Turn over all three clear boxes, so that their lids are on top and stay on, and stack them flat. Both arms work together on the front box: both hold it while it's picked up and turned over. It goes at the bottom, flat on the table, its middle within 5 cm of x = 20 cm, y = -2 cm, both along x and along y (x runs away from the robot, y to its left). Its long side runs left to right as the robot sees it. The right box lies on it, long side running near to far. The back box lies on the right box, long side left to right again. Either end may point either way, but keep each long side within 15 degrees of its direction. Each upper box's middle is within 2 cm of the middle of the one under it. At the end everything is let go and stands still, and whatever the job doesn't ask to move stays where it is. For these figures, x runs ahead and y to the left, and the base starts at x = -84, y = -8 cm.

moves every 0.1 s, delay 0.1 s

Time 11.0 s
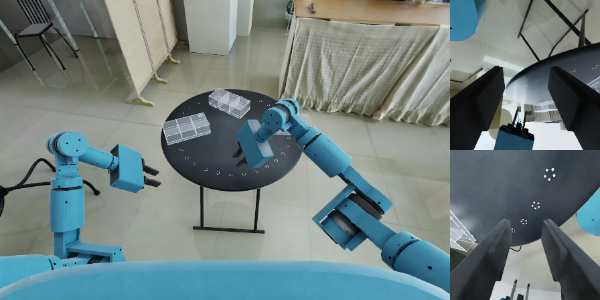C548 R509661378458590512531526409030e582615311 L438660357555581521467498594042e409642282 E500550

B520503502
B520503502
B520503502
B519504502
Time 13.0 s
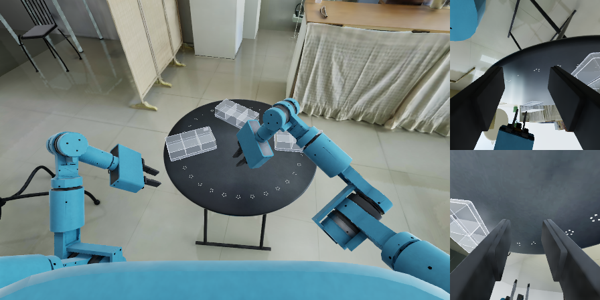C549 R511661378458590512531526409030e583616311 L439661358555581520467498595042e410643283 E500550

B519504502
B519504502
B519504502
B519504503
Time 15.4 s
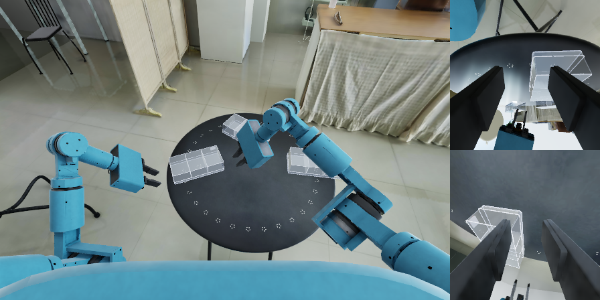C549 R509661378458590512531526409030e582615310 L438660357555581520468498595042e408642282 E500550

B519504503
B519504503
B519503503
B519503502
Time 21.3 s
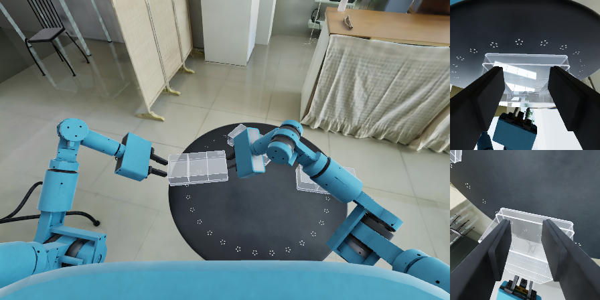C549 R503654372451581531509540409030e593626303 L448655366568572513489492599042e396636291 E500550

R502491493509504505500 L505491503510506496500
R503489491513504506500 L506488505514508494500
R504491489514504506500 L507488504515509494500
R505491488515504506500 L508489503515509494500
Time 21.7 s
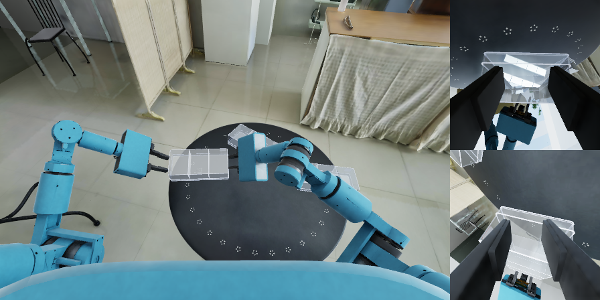C549 R505650369448570548500556417030e597634293 L450650369575564518499474597042e394637289 E500550

R506492488515503505500 L509490503515509493500
R506492489514503504500 L510491503515510493500
R506492490515502503500 L510491502515509493500
R506492490516500503500 L510491501515508492500
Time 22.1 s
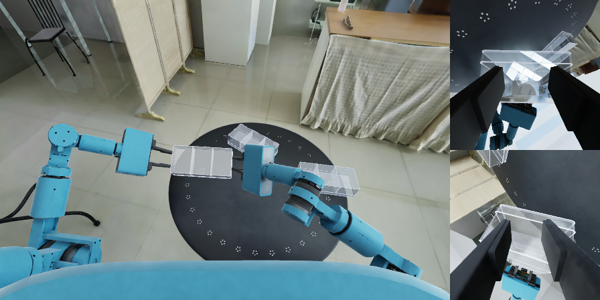C549 R508646366447554565493574433030e603642279 L454646371583551521508451587042e393639287 E500550

R507495491516498502500 L511492500515508492500
R508495493516497501500 L511492499515507492500
R508496494516496501500 L511493498515506492500
R509496495517495500500 L511494497515506492500
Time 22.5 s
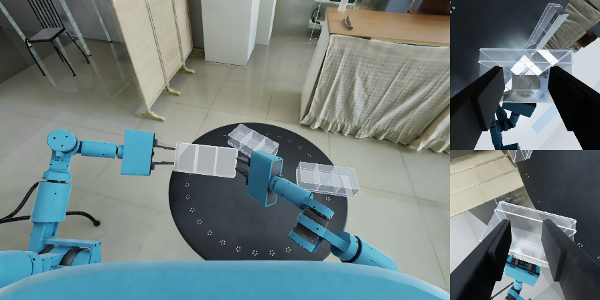C549 R512643363442534574493588453030e611647265 L458642371590536522510431572042e394640284 E500550

R510498496517494500500 L512494496515506492500
R510498496517494500500 L512495497516506493500
R510499496516493499500 L512496497515506493500
R509500497516492499500 L512497497515507493500
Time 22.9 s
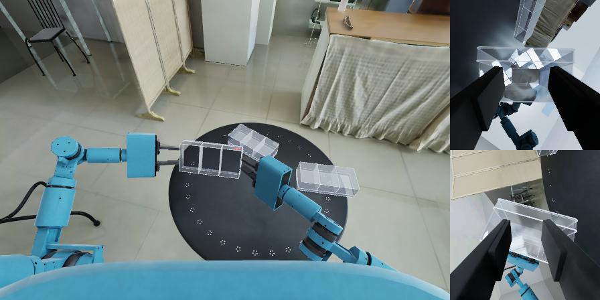C549 R516641362435515574496597477030e619648255 L462641370596522520508415552042e395641282 E500550

R510501498516491498500 L512498497515507494500
R510501497515491498500 L512499497515506495500
R511501497515490498500 L513499496515506495500
R511502498515489497500 L513499496514507495500
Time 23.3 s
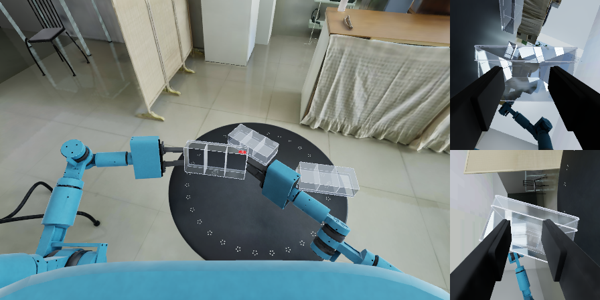C549 R520641361425500566499600500030e624647252 L467641369598510514505405531042e397641284 E500550

R511502499515489496500 L513500497514507496500
R510502499515489496500 L513500498514506496500
R510503499514489495500 L513501497514506497500
R511503500514489494500e517488523 L513501497514506497500
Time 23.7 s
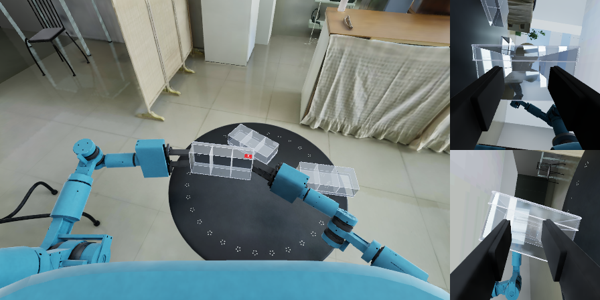C549 R525641360414491551503598522030e630645257 L472641367600503506502400509042e399638288 E500550

R511502499514489494500 L513502497514507497500
R511503499514490493500 L513502497514507498500
R510504499514490493500 L513502497514506498500
R510503500514489493500 L513503497514506498500
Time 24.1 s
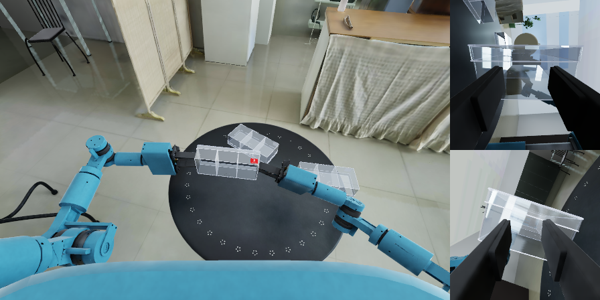C549 R529643359406490534506590543030e635640267 L477643366600499496499401487042e401633295 E500550

R509504500514490492500 L513503497514507499500
R508504500514491491500 L512502498515507500500
R508504500513491490500 L510502498515508501500e498478524
R507504500513491490500 L509503498514509501500e498473527
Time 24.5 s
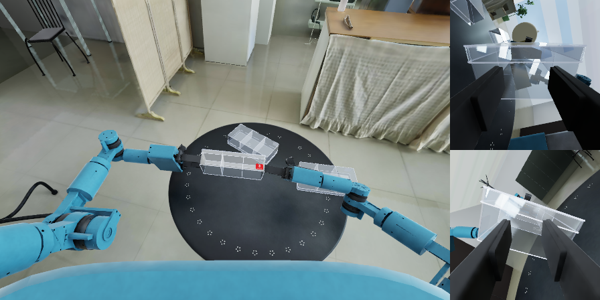C549 R533645359402498518510578561030e638634277 L482644365599501485496406465042e402626304 E500550

R507503500514491490500 L506504498514509502500
R507503500514491490500 L506502499515508503500
R504501500507495494500 L505500500508505502500
R503501500507496494500 L504500500508505502500e504481514
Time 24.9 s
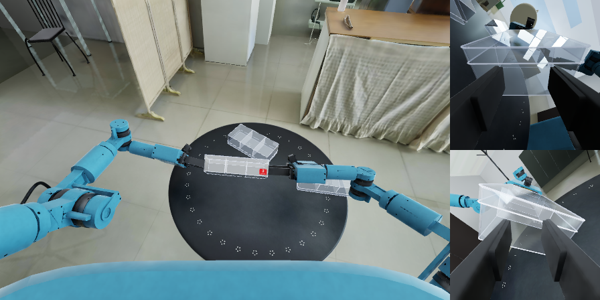C549 R536646359401508508511566575030e641628285 L484646364596508475494414449042e403615313 E500550

R504503499512493491500 L505502499513506503500
R504503500514492489500 L505502500515506503500
R503503501514493488500 L504503499515506503500e503489507
R503502501513494488500 L504502499515506504500
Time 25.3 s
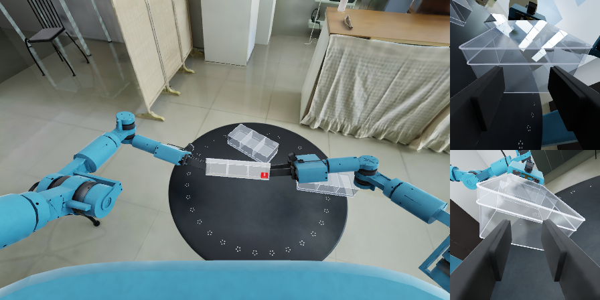C549 R537648358403523500512549587030e643622290 L485649363593519469493426434042e404610317 E500550

R503502500513495488500 L503503499516506504500
R502501499508497493500 L502501499509503502500
R502501500508497493500 L502501499508503502500
R502502500510496491500 L503502499512504504500
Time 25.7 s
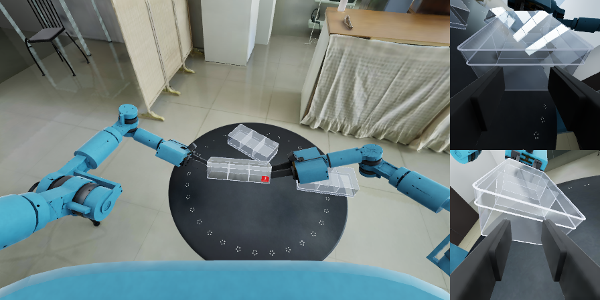C549 R539650358407537499512534593030e646617293 L485650363590529467492438422042e404611317 E500550

R501500500508497493500 L503501499510503503500
R501501500508498493500e509487504 L502502498510502503500
R502501499510498492500 L502502499512503503500
R502501499509498492500 L503501499510503503500
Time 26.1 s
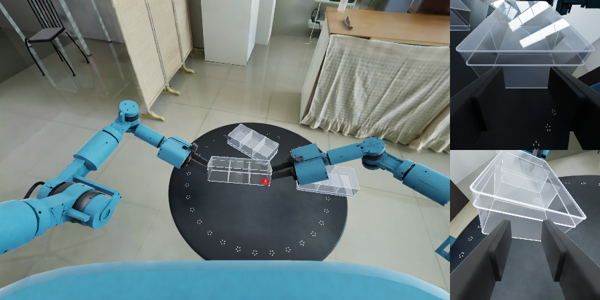C549 R540650358412548501512519597030e649612295 L486651363586540469492451413042e403614314 E500550

R501501499509498493500 L503500499509502503500
R501500499510498493500 L503501499511502504500
R502500499510499492500 L502501498511502504500e491507495
R501500500506499496500 L502500498506501502500e491502498
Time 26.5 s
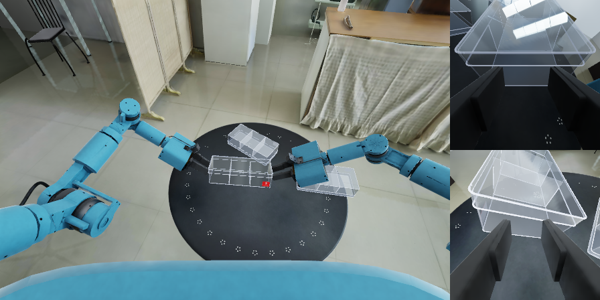C549 R541651358418557507512505599030e653608296 L487651363583550473492464407042e402617312 E500550

R500500499507499496500 L501501499508501503500
R501501499511500492500 L502501499512502505500
R501499499510499493500 L503501498511502504500
R501499499510499494500 L503500499511501505500
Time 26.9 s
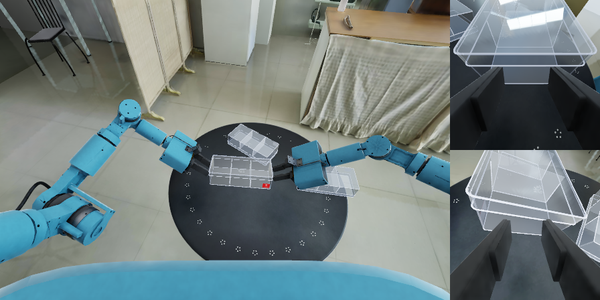C549 R541652358423563514511492599030e655604297 L487652363579558479491477403042e399619311 E500550

R501501499511500493500 L502500499512501507500
R500500499509500494500e502499498 L503500498510501506500
R500499499509500495500e501502497 L503500498509501506500
R500500499510500495500 L502500499510500507500
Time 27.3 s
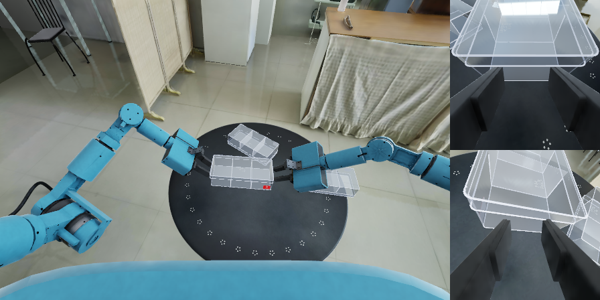C549 R542653358430567524511477597030e657602297 L487653363572569488492492401042e398622309 E500550

R500500498506500497500 L502499499507500504500
R499499498 L502499498
L502499499
L502499500
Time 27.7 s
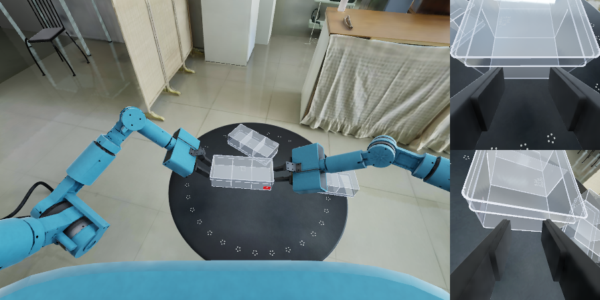C549 R542653358432568528510472595030e658602296 L487653363569572492492498400042e397623308 E500550

L502499500
L502499500
R498499500 L502498499
L502498499
L502498500
L501498500
L501499500
L502499499
L502498499
R502499499 L505498500
R506499500 L509499500
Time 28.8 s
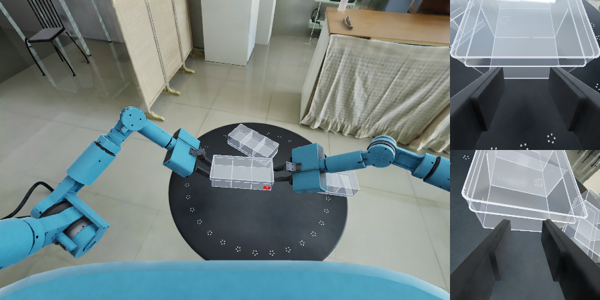C549 R543653358432568528510472595030e658602295 L488653363569572492492497400042e399623308 E500550

R517505500 L520504500
R526510500 L528509500
R524521500e508512480 L527519499
R519529500e503516481 L522527499
